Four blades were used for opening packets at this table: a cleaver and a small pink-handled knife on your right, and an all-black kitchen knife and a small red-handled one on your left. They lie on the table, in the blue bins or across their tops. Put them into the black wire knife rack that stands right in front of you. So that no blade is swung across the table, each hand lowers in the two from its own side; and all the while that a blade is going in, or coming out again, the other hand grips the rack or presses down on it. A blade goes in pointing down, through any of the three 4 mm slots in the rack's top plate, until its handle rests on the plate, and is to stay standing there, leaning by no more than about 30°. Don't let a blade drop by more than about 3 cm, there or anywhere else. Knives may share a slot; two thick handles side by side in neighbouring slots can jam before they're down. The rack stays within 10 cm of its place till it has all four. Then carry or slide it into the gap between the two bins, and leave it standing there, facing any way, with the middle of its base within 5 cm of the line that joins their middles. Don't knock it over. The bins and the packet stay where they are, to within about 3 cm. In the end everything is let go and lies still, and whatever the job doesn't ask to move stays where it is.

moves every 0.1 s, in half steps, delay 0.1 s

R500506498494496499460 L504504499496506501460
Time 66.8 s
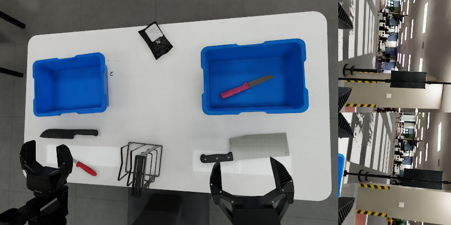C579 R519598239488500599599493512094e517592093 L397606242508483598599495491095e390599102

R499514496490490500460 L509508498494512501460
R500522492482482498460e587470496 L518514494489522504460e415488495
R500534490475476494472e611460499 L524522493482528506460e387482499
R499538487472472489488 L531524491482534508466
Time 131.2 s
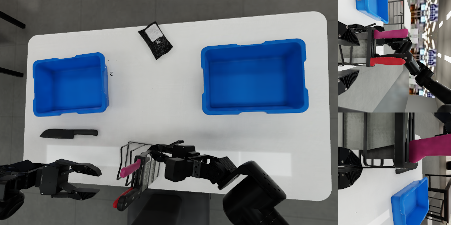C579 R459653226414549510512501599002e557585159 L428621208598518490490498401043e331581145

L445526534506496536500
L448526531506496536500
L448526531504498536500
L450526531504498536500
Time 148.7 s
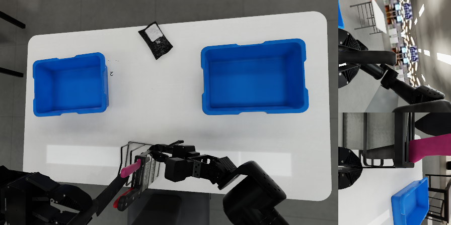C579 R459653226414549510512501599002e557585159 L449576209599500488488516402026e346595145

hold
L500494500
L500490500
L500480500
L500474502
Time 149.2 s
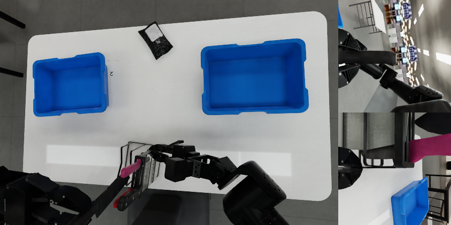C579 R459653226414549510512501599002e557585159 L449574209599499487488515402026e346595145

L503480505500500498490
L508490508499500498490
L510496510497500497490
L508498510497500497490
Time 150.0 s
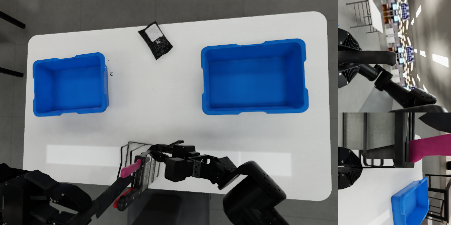C579 R459653226414549510512501599002e557585159 L451572211599496487488513402026e348596148

hold
L500500502
L499502504498500501490
L499506504
L500510502
L500512500
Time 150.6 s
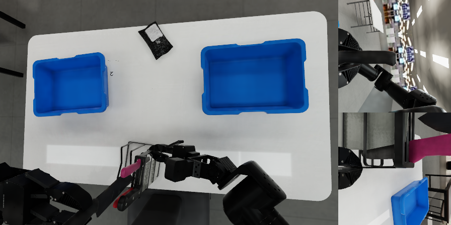C579 R459653226414549510512501599002e557585159 L451572212599496487488512402026e348596148

L500512498
L500512500
L500500500
hold
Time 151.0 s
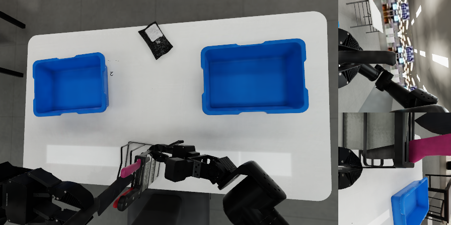C579 R459653226414549510512501599002e557585159 L451573212599496487488513402026e348596148

hold
hold
hold
L498498500
L500492500
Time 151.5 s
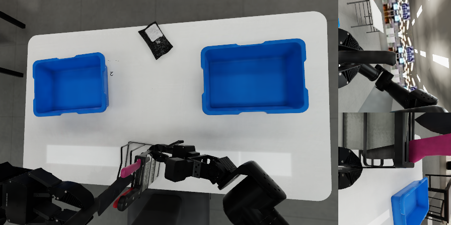C579 R459653226414549510512501599002e557585159 L451573212599497487488512402026e348596148

L500492500
L502494499
hold
hold
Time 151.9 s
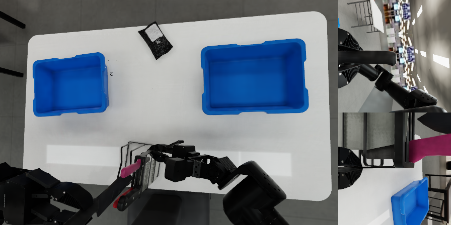C579 R459653226414549510512501599002e557585159 L452572212599497487488512402026e348596148

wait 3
L504500499
L502504499
L502508500
L500510500
L500510500
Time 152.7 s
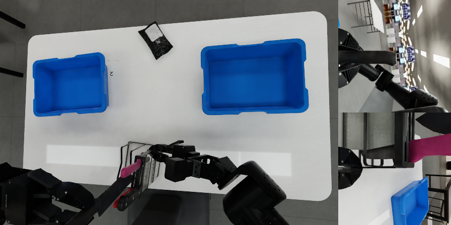C579 R459653226414549510512501599002e557585159 L452573212599497487488512402026e348596148

L500510500
L500512500
L500512500
L500510500
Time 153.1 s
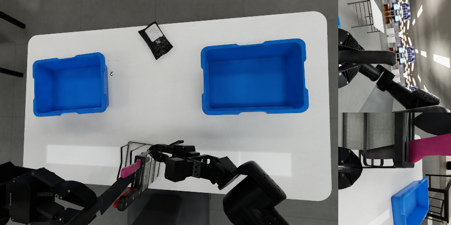C579 R459653226414549510512501599002e557585159 L452575212599497487488512402026e348596148

L500506500
hold
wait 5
L500516502499500498490
L499530504497500497490
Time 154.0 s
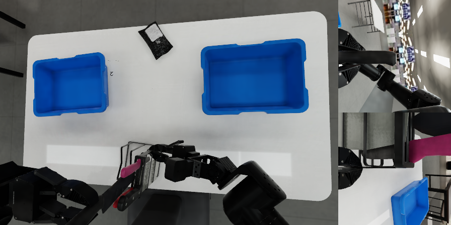C579 R459653226414549510512501599002e557585159 L452577212599496487488513402026e349597147

L499554506491500496490
L498570508488500497490
L500568510487500501490
L498560508490500498490
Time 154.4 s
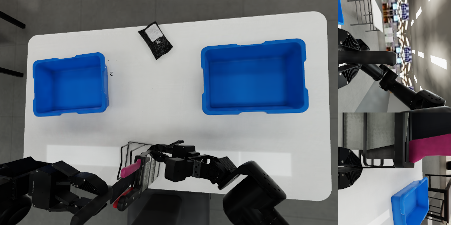C579 R459653226414549510512501599002e557585159 L452587213599493487487508401026e352599145

L498564510493500496490
L500560508492500498490
L501556504494498501490
L501558502
